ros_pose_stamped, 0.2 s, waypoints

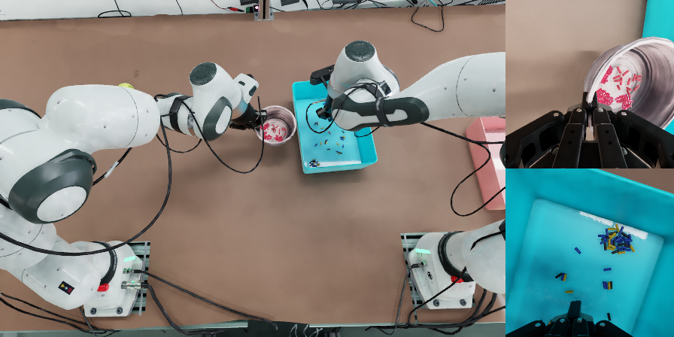R 464 -211 76, 1 -1 -100, 34 -94 1, 2. L 418 47 113, 2 -35 -94, 6 -93 35, 6. Camera -20 55 1069, 30 1 -96, -3 -100 -2
right_pose: {position: {x: 0.4640, y: -0.2114, z: 0.0757}, orientation: {x: 0.985, y: 0.174, z: 0.003, w: 0.005}}
right_gripper: {position: 0.0023}
left_pose: {position: {x: 0.4178, y: 0.0468, z: 0.1127}, orientation: {x: 0.983, y: 0.033, z: 0.005, w: 0.178}}
left_gripper: {position: 0.0059}

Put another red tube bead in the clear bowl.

right_pose: {position: {x: 0.4398, y: -0.1676, z: 0.1675}, orientation: {x: 0.985, y: 0.170, z: -0.004, w: 0.001}}
right_gripper: {position: 0.0000}
left_pose: {position: {x: 0.4186, y: 0.0461, z: 0.1123}, orientation: {x: 0.984, y: 0.030, z: 0.006, w: 0.178}}
left_gripper: {position: 0.0002}
